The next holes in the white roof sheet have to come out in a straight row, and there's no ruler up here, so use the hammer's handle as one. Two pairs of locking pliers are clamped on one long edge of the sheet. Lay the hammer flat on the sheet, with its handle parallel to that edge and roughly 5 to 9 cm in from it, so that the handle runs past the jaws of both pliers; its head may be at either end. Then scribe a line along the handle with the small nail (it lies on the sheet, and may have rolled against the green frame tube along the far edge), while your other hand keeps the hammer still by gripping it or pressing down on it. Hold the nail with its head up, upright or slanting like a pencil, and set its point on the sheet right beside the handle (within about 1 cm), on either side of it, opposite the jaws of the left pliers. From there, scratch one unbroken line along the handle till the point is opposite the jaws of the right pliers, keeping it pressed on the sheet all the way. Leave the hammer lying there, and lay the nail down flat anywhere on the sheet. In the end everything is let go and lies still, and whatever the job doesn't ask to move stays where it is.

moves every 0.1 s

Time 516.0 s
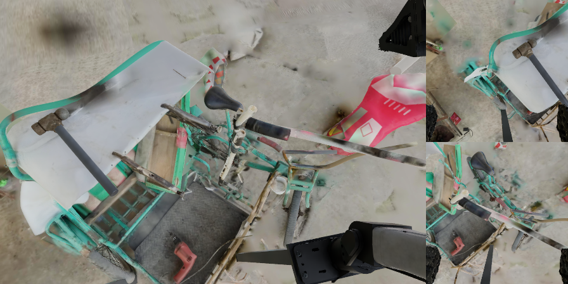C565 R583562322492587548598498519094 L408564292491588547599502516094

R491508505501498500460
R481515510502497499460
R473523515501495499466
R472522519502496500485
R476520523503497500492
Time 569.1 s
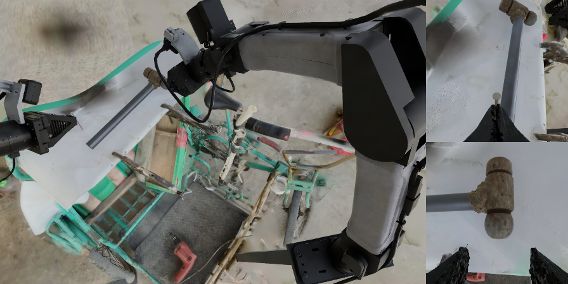C565 R494631351444580524559517579050 L444626319559553560580454462002

hold
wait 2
R495505503
R490510506501500500500
R487514507
R485518508
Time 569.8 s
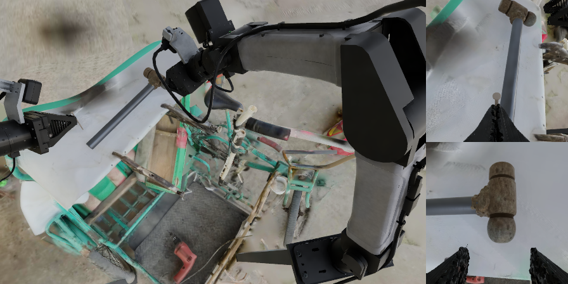C565 R493631351443579525558517580050 L444626319559553560580454461002

R485523509
R486527511
R488527511
R488525511
R493524507499502497500
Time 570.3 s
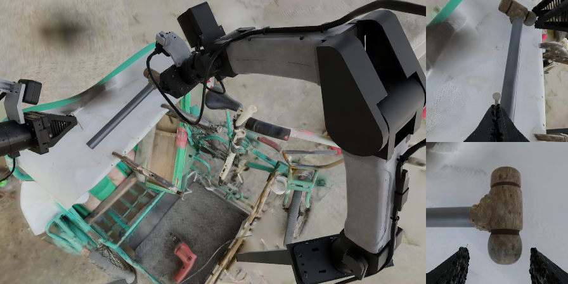C565 R489635353443578524557517580050 L444626319559553560580454461002

R497524505498502496500
R501524503497502496500
R503525503497503495500
R504526502496503495500
R503525502497503495500
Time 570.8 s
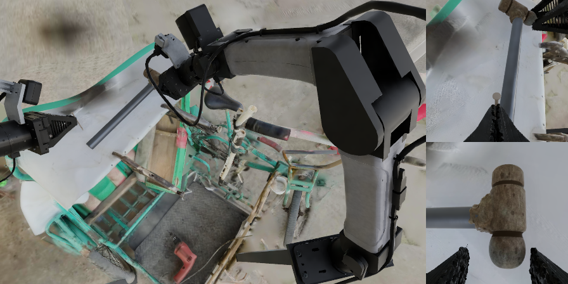C565 R488637352443579523557518580050 L444627319559553560580454461002

R503525502497503495500
R503524503497503495500
R503524502497502495500
R503524502497502495500
R503524502497502495500
R505524500496502494460
R507525498495501494460
R506523496495501495470
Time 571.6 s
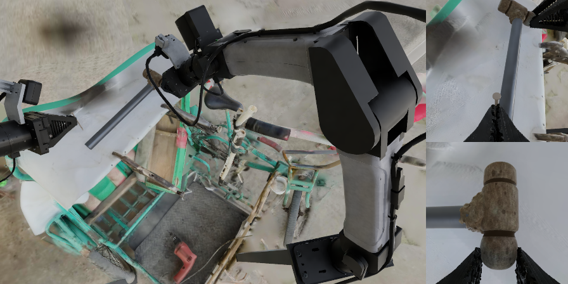C565 R489638353444579524558517580029 L444627319559553560580454461002

R506522495495501495472
R506522495495501495472
R506522495495501495472
R506522495495501495490
R506522495495501495490
R506522495495501495490
R506521495495501495490
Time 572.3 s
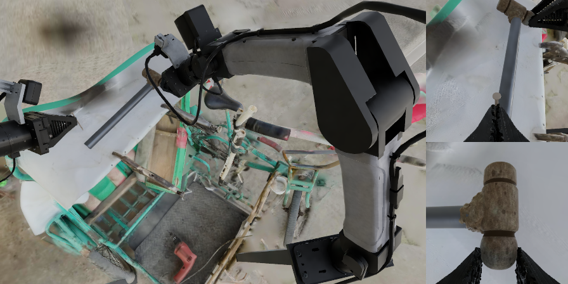C565 R488638354444579524558517580029 L444627319559553560580454461002

R508521493495501495490
R508521492494500495490
R508521492494500495490
R504510496497500497490 L501507498
R501500500500500500490 L502513496498500500498
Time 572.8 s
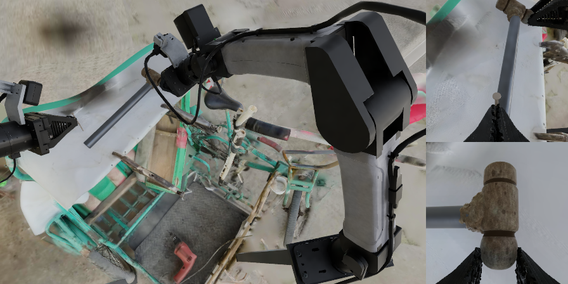C565 R488638354444579524558517580029 L444628319560554560580454462002

L502515496
L501511500
L501507502
L501506503503499501498
L502507502
